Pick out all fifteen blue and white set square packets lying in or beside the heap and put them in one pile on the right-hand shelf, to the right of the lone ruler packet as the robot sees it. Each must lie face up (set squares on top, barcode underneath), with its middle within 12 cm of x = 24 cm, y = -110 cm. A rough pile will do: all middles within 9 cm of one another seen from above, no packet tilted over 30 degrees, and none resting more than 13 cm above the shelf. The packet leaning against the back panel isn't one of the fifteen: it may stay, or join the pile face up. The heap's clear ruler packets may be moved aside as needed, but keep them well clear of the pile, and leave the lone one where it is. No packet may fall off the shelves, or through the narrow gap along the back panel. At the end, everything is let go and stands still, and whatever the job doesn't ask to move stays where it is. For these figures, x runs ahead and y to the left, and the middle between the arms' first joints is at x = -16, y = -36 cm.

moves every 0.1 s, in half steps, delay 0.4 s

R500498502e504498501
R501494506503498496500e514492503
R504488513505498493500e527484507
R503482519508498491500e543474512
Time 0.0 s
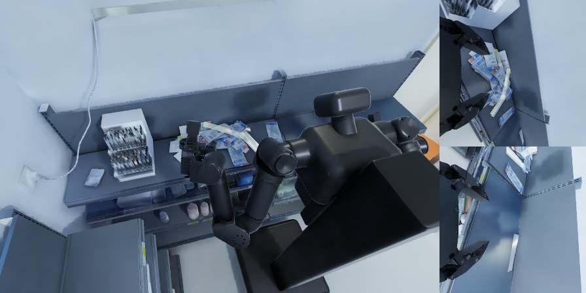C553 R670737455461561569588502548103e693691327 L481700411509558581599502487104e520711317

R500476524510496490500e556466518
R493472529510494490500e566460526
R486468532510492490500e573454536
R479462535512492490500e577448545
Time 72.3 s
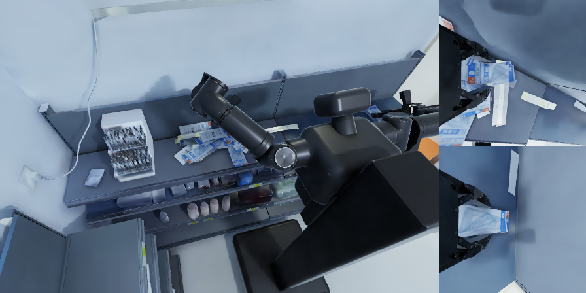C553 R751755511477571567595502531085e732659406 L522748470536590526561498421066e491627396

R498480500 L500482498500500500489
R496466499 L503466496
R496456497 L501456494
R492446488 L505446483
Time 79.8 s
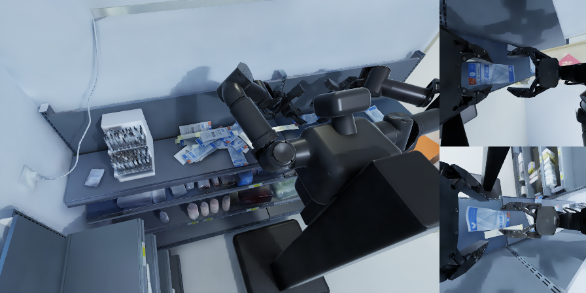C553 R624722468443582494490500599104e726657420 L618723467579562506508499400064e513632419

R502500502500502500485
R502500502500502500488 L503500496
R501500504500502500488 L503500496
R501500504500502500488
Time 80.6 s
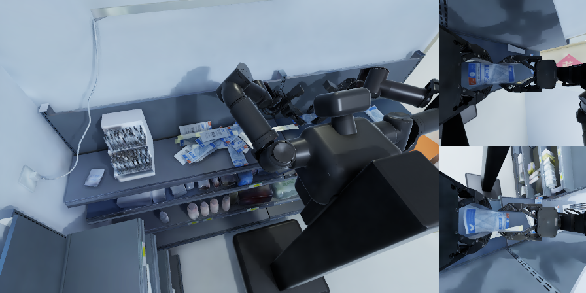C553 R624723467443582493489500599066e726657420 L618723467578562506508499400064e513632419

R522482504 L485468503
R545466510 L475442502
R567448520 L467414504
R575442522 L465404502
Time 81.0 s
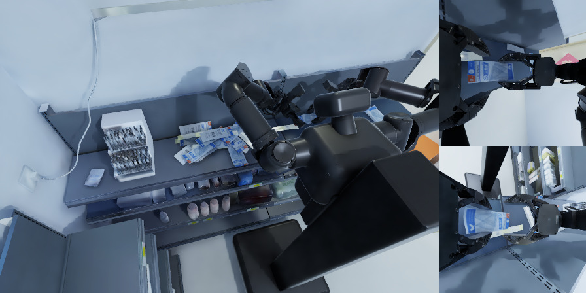C553 R624723468443582494490500600066e727657419 L618722465579561505507499400103e512631418

R548462517 L476436508
R515486509 L488474510
R498498498 L493500503
R498500498 L495502503
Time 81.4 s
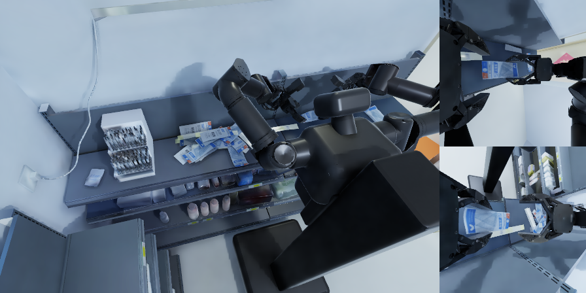C553 R636714470443582493489501599066e729654414 L614708464579561504507498400103e509625413

L495502505
L495502505
L495502505
L497500504
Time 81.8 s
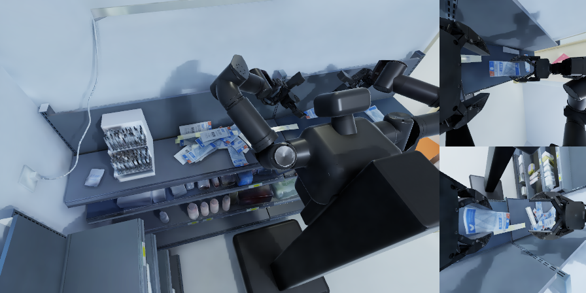C553 R638712471443582495491500600066e730652412 L613704464579561505507499400103e508621410

L497500504
hold
hold
hold
hold
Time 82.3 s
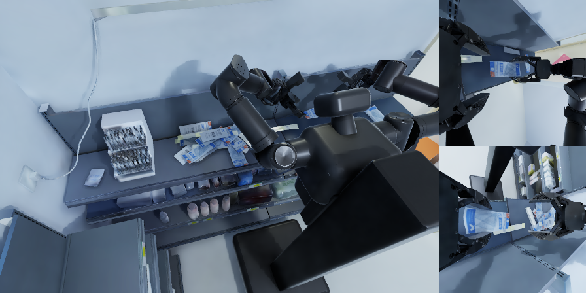C553 R638712471443582494490500600066e730652412 L612705465579561505507499400103e508621410

R507504505500504502490e501500496
R524518527497516508490e505498485
R554534559493536515490e509496471
R596554585491556519490e514494458
R648568604492574519490e516492446
R705576613499588518490e515490438
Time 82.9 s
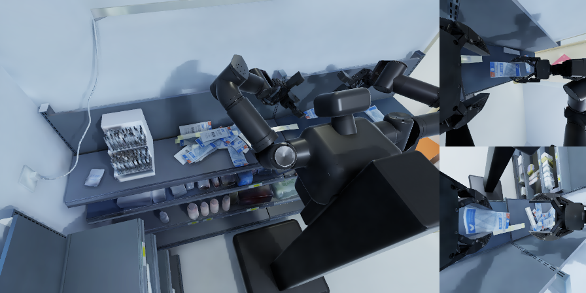C553 R639713473440580496494501600065e731652410 L612705465579561505508499400103e508621410

R766580603504596511490e515490431
R817580570508600501490e511490431
R702548527505560497490e506494456
R706538499505556493490e503494460
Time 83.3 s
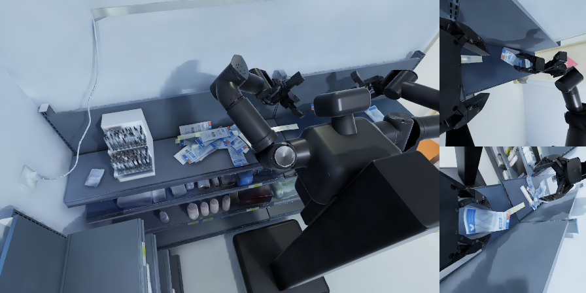C553 R664724494433569525541506591065e733650401 L612705465579561505508499400103e508621410

R741526493512568492490e502494458
R771530462507570485490e503492452
R663516463504540489490e501496472
R564506481501516496490e500498490
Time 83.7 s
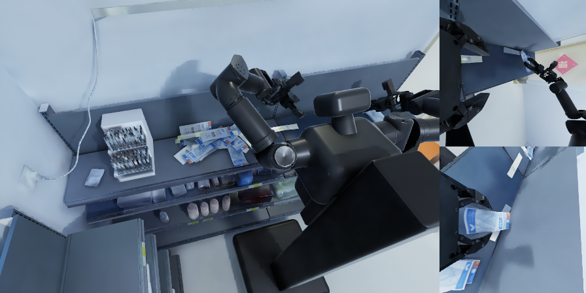C553 R711734505454566560580503559065e735649390 L612705465579561505508499400103e508621410

R513502496
hold
hold
hold
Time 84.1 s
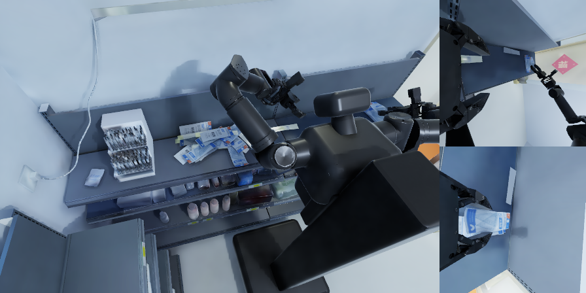C553 R748738499481566573595495530065e735648385 L612705465579561505508499400103e507621410

L482502507502498502500e493500493
L431508520505496507500e474496475
L363516536509492516500e450494450
L301522543510488522500e430496426
L259526529508484526500e420504406
L237536505504482525500e418514390
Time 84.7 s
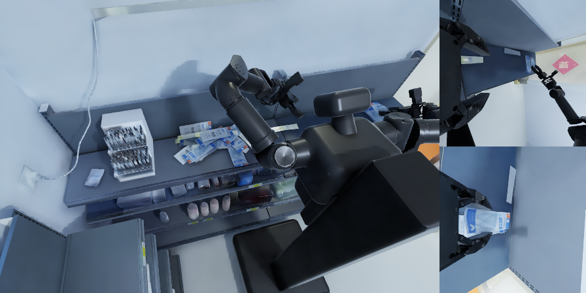C553 R748738499481566573595495529065e735648384 L607706466577563507508501400103e504621407

L239544473500480524500e422526382
L260554444494480521500e432540384
L302558425489484514500e444548394
L347560423488486510500e459550413
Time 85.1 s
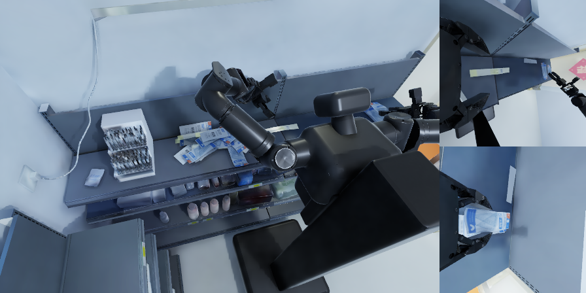C553 R748738499481566573596495529065e735648384 L561713470563576515514508401103e492623391

L396552434489490506500e473544434
L445530457493494503500e485530459
L481510484e493512480
hold
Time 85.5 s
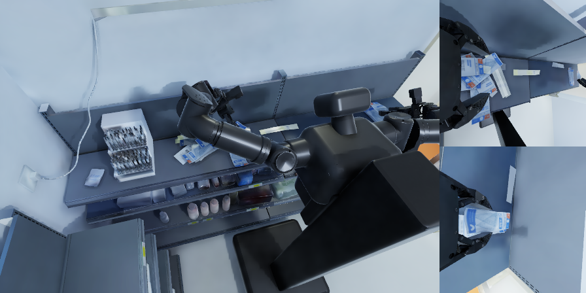C553 R748738499481566573596495529065e735648384 L517728455549586515524503403103e480631371

L502498498
L504498499
L504498499
hold
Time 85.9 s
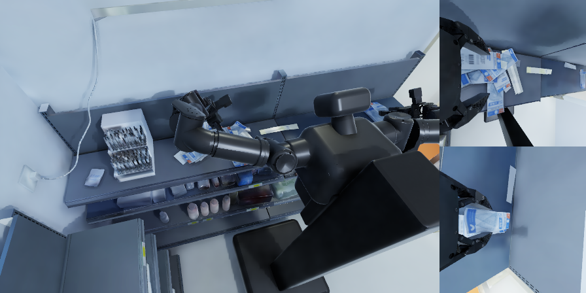C553 R748738499481566573596495529065e735648384 L511731451548586515527501404103e478635366

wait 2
L499506508500500500482
L497514516498498502482
L494522521495498503486
L494524521495498503494
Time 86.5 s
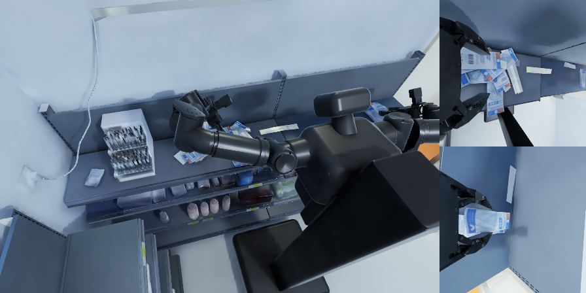C553 R748738499481566573596495529065e735648384 L512730451548586514526501404103e478634367

L496526522
L497524518495498503500
L495524517495498503500
L494524519497498504500
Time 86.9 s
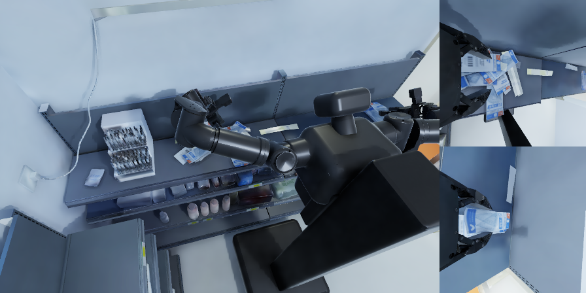C553 R748738499481566573596495529065e735648384 L511733455547587514528500404086e479634371

L494524519497496504500
L496522520
R502504502 L495524517
R505506507 L495528517498500502500
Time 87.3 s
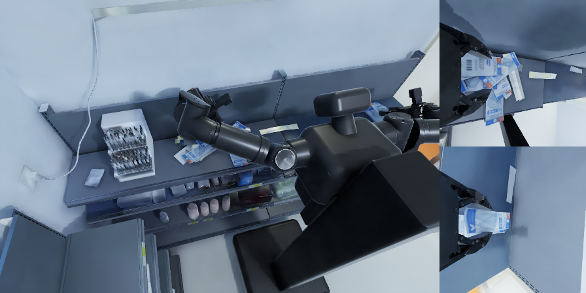C553 R748738499481566573596495529065e735648385 L510738460546588513530498405086e481634379

R504510509 L495530515
R503508509 L497526516
R504514511 L496526509
R507518516 L497524506
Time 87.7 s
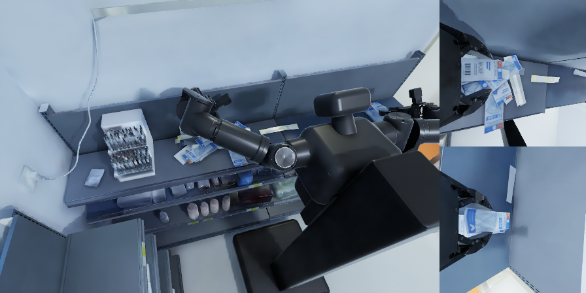C553 R749738500482566573596495529065e735648385 L509741463545589512531498405086e482636383

R507524518 L497524504
R504516513 L499516504
R504518511 L500514502
R506520513 L500516502
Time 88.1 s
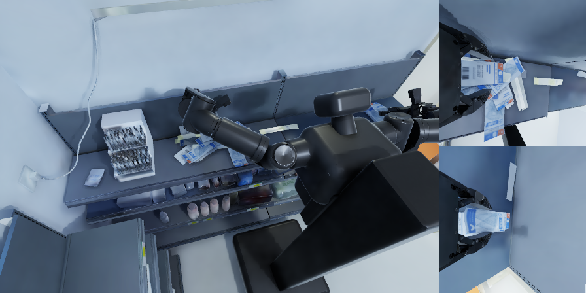C553 R751741502482566573596495529065e735650388 L509746465544589512531497405086e483638388

R503520509 L500514500
R499518504 L500510500
R500520502 L500508500
R498520502 L500504498500500500493
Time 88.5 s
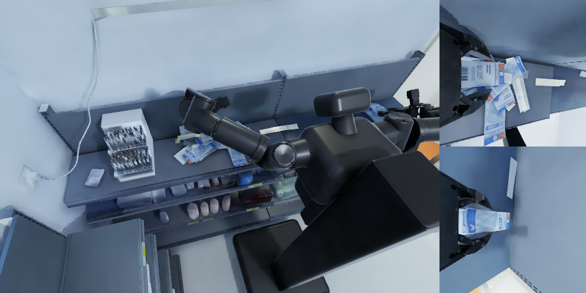C553 R752745504482566573596495529065e735652393 L509749465544589512531497405086e483640389

R498518500 L503500494500500500493
R498508498500498500539 L503498494500500500477
R498502498500498500539 L499496494500500500480
R500498500500498500532 L497498495500500500486
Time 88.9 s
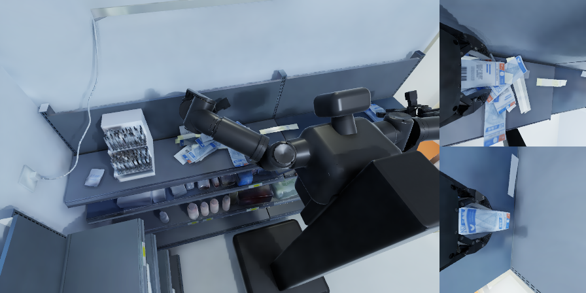C553 R752748505482566573596495529065e734654396 L509750465545589511531497405083e483640389

R500498500500500500515 L496500497500500500487
R500488500 L498492498500500500487
R498480500 L498484498500500500487
R498460500 L498464498
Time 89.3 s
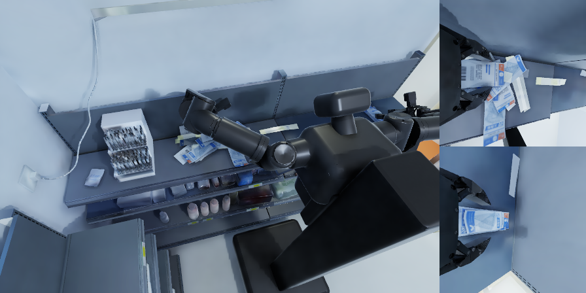C553 R752749505481566573595495529100e734654396 L510749464545589511530497405076e483640389

R494448497 L499450496
R490432476 L504434478
R484424456 L508426457
R484422440 L512420443
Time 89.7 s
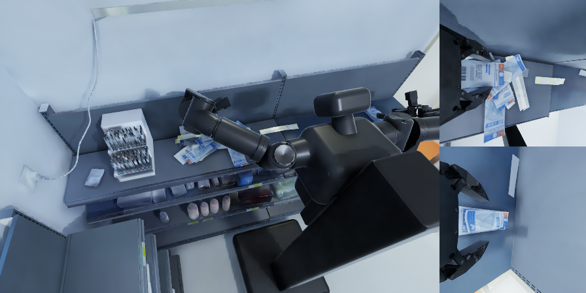C553 R752745504482567572596495529104e735652392 L510746463545589511530496405076e482638386

R482424434 L515418442
R487456459 L512446470
R494486487 L504474499
R492502499 L497496504
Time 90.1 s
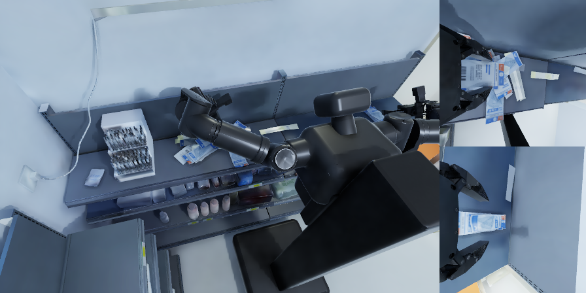C553 R750731497482566573596495529104e735646382 L511734454544589510530495405076e480633376

R496502499
R496502499
R496502499
hold
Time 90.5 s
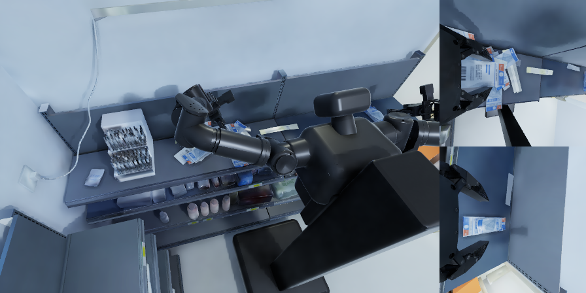C553 R750726491482566573596495528104e734642373 L513727451545589511530497405076e479630367

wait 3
L510500500e502498502
L536500501499504492490e502498511
L576500498499510482490e506498525
L610500498497512473490e507498540
L642498491496514465490e510504555
L671490488496514455490e514510566
L688482485492512446490e517520576
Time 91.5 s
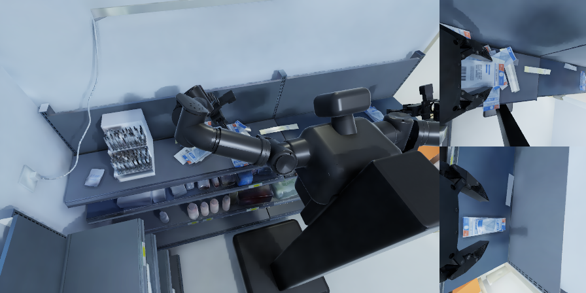C553 R749726491481566573596495529104e734642374 L520727451551585511528495404076e479631370

L697470487490508441490e521532585
L699458488487502437490e525546588
L694446493484496432490e531560589
L678440504480488429490e535576588
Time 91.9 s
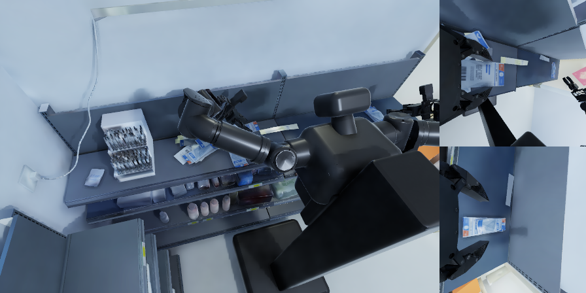C553 R749726491481566573596495529104e734642374 L552722451576564505518487403076e482633381

L656440514474482430490e540588581
L627448527469476433490e544598571
L601460539467470437490e546602559
L575480544463466445490e549604545
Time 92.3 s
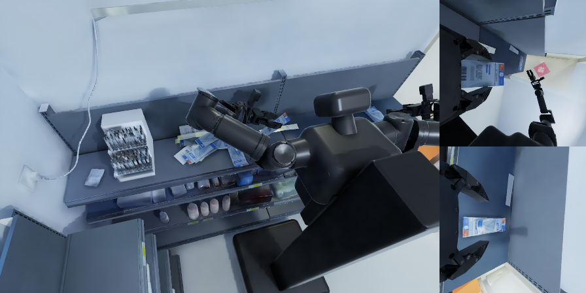C553 R749726491481566573596495529104e734642374 L593707455598515509514469406076e488646398

L555500543462464452490e549602533
L538516539463466459490e547594523
L526530533465470467490e544584514
L518534524470474476490e537570507
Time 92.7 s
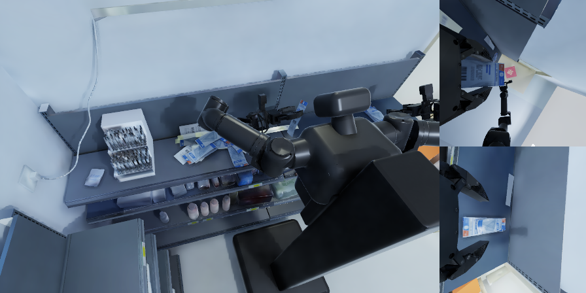C553 R749726491481566573596495529104e734642374 L609699465593482531517446417076e496661408

L512528514477482482490e528552501
L509518504486490487490e518532501
L506506499495496495490e510514502
L507500497
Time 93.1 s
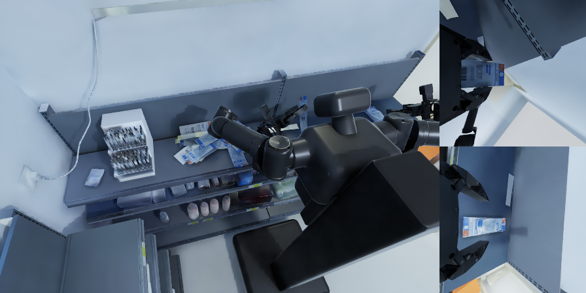C553 R749726491481566573596495529104e734642374 L613703474577472558520425437076e503676412

L504496499
L504496499
L504496499
L504496499
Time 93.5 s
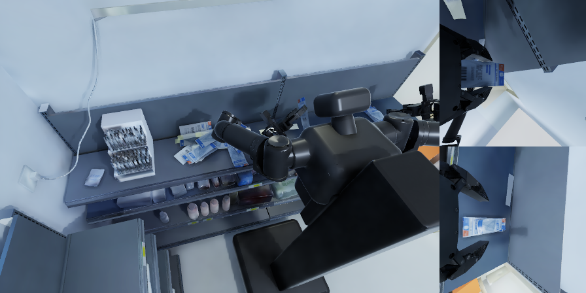C553 R749726491481566573596495529104e734642374 L614706475573472563519420443076e506682412

L502496498
hold
hold
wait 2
R470506507501494506500e503502509
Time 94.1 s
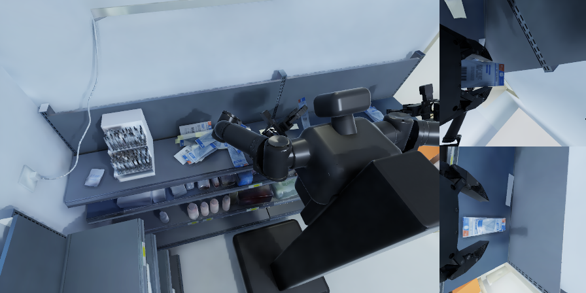C553 R749726491481566573596495529104e734643375 L614706475573472563519420443076e506682412

R386518522502478523500e504508531
R279530529500460547500e507518562
R192532515498446569500e506532591
R149516483496442587500e500548610
R287512473494466554500e498534569
R300498449492468557500e491544570
R259460428492466586500e480566590
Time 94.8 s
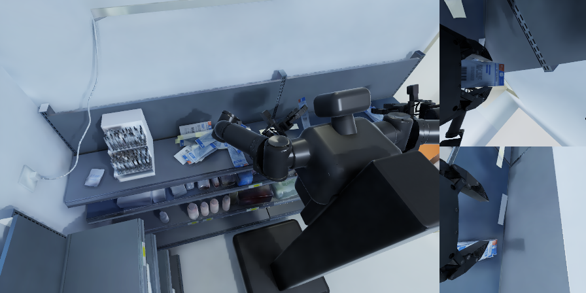C553 R709729496445552565582522552104e735646384 L614705475573472563518420443076e506682412

R231454394486462601500e467594606
R298460390479476592500e458600588
R355468402479486580500e453596569
R399478417480494563500e452586550
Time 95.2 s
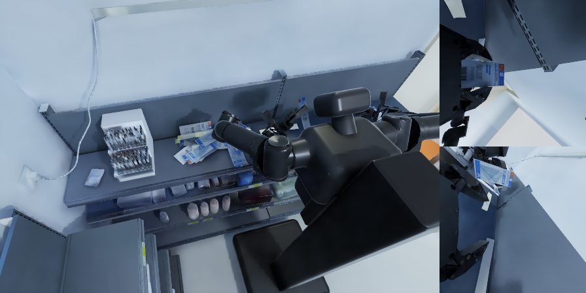C553 R657723488411512543542558570104e732656401 L614705475573472563518420443076e506682412

R434490437482498543500e462566532
R462498461487500524500e477540516
R486502485494500509500e491516504
R498502498
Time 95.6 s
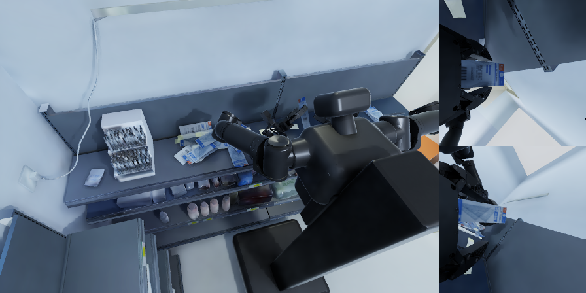C553 R626715469414463535493577564104e725673416 L614705475573472563518420443076e506682412

hold
hold
hold
R490500500
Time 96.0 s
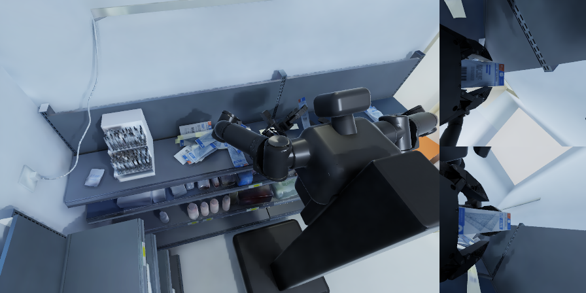C553 R621714464418456537484579559104e721680419 L614705475573472563518420443076e506682412

R478498498
R468496496
R468496496
R469496494
R469494494
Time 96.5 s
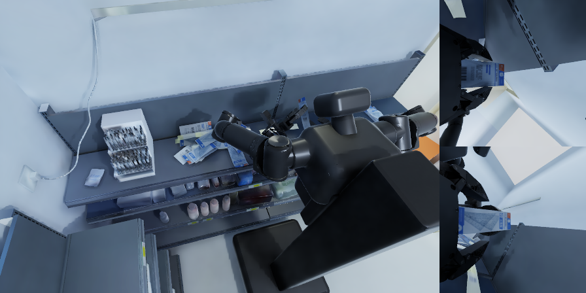C553 R619714464418457537485579559104e720681420 L614705475573472563518420443076e506682412

R478496496500500500460
R488498498500500500460
R496500499500500500464
R498500498500500500480
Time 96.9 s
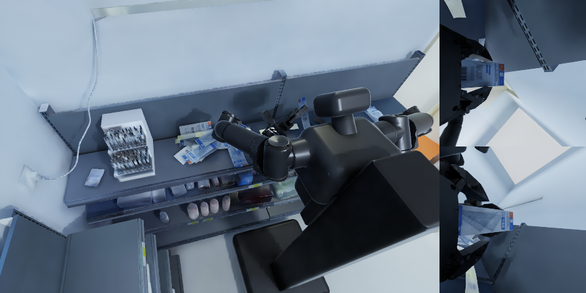C553 R613714464418457537485579559104e719683421 L614705475573472563518420443076e506682412

R498500498500500500488
R498500500500500500488
R498500500500500500488
hold
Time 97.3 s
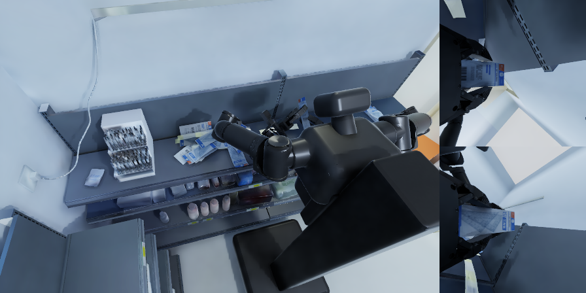C553 R612714463418457537485579560076e718684422 L614705475573472563519420443076e506682412

L500500500500500500528
L498498500500500500528
L496498499500500500523
L494498499500500500510
R516482503 L474482495
R533464508 L455464490
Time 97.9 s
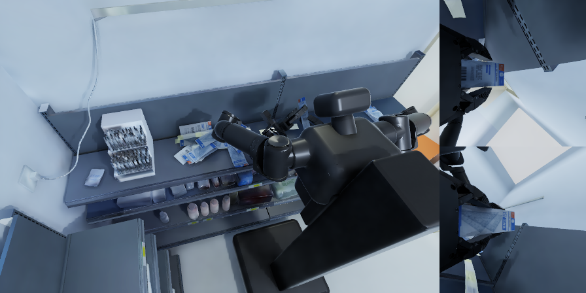C553 R612714463418457537485579560076e718684422 L614705474573472563518420443092e506681412

R550446515 L433448490
R556436516 L423440488
R536458513 L446460494
R513484506 L475484502
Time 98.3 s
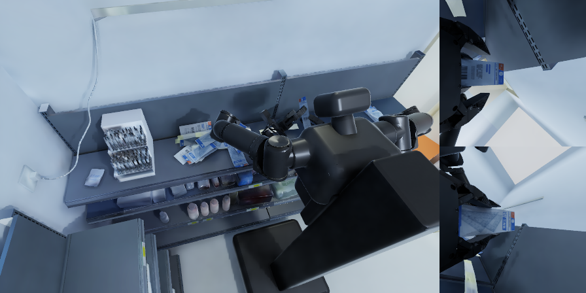C553 R615711464418457537485579559076e720680420 L610702473573472562518420443103e502678409

R500496500
R500496500
hold
hold
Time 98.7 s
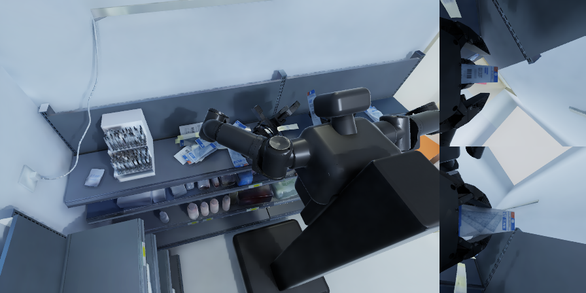C553 R622703466418457537486579559076e726672416 L601694471573472563518420443103e493671404

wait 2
R507506505501500494490e503494496
R525526519506500479490e513478484
R558558541510504455490e524456468
R604588566513510431490e532436449
R660610584512516413490e535422433
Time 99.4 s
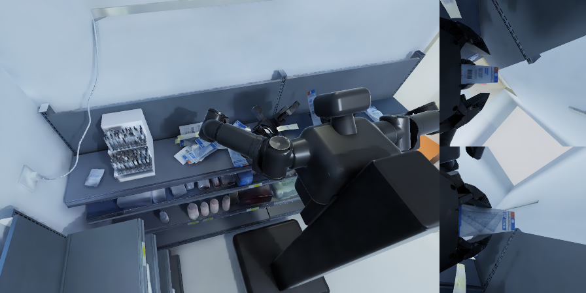C553 R622703466417457537486579560076e727670414 L601694471573472563518420443103e493671404

R731620595508524398490e531416420
R803614590504536389490e522414411
R705556558504526434490e510450443
R731532538502530435490e504454444
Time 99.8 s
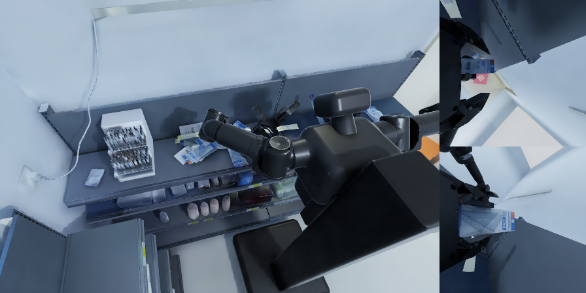C553 R640720476408495538523573565076e731661406 L601694471573472563518420443103e493671404

R809532520497540414490e501446429
R747506519501534441490e500458445
R711482494498530453490e496468457
R722478477496530446490e494468454
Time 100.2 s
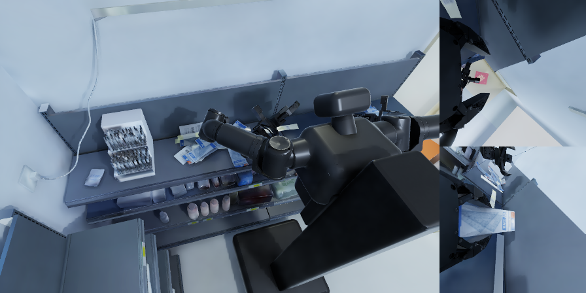C553 R686738487428545553570544557076e735647392 L601694471573472563518420443103e493671404

R704468476498530455490e493474458
R579482490501512484490e497490483
R514496501
hold
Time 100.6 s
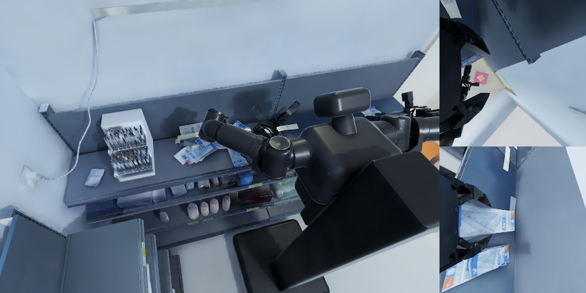C553 R740737487471570565593507535076e734641383 L601694471573472563518420443103e493671404

hold
R504502499
R504502499
hold
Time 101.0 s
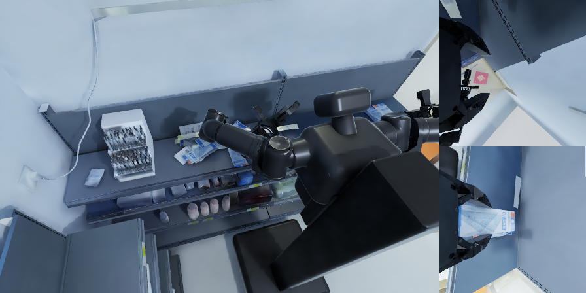C553 R749735486479572567595500530076e734638379 L601694471573472563518420443103e493671404

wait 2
L500500498504502503500e498494500
L499500494510510512500e492480497
L494506489520518524500e485460493
L478514486530524538500e480440488
L460536483533528551500e475426481
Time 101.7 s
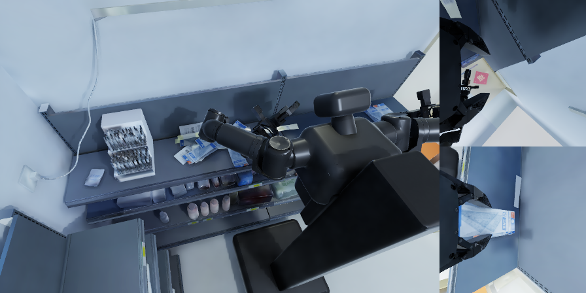C553 R749735486479572567595500530076e734638379 L601694471573472562518421442103e492669403

L430560485535530563500e473418471
L390584492531528573500e473412460
L343602504524522582500e474412451
L297606512517516586500e476416441
